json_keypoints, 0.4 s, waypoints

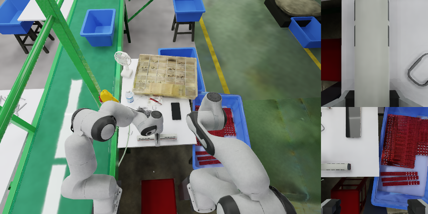R 326 -305 297, -2 0 -100, -1 -100 0, 78. L 347 -30 34, -16 0 -99, 99 0 -16, 32. Camera -92 -24 1217, 51 -3 -86, -5 -100 1
{"right": {"points": [327.5, -304.1, 417.2, 326.0, -255.6, 297.0, 325.2, -353.5, 297.4]}, "left": {"points": [365.4, -30.6, 152.3, 372.5, -30.3, 29.7, 321.0, -30.5, 37.8]}}

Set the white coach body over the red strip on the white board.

{"right": {"points": [327.5, -304.1, 417.2, 326.0, -255.6, 297.0, 325.2, -353.6, 297.4]}, "left": {"points": [356.7, -30.1, 143.4, 365.1, -29.6, 21.9, 323.6, -30.1, 26.1]}}
